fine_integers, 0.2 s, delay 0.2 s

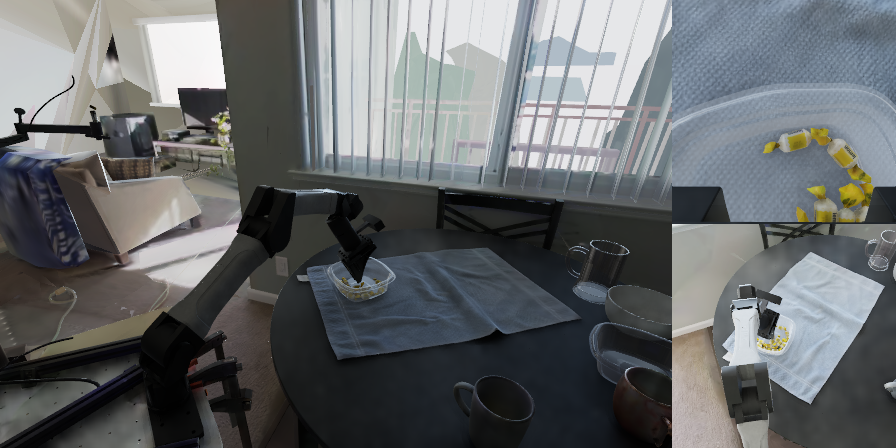R 524 167 39, 43 -29 -85, -27 -95 18, 26. Camera 7 -527 587, 50 77 -40, 84 -54 0
52429,16691,3856,27901,-3226,6992,2569

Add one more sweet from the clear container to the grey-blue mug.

51909,16449,2287,27826,-3077,6463,2490
